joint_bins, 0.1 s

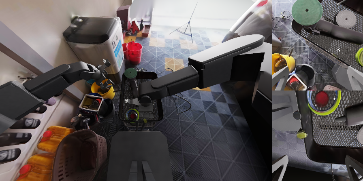R joints -70 16 115 -107 -71 -10 73, 373 -27 174, -11 -10 -99, 99 -3 -11, 99. L joints 38 -49 -56 91 55 -22 -47, 557 199 213, 32 -47 -82, -84 -54 -1, 99. Torso joints 41. Base. Camera 218 25 656, 50 1 -87, 0 -100 -1

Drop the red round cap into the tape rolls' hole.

done
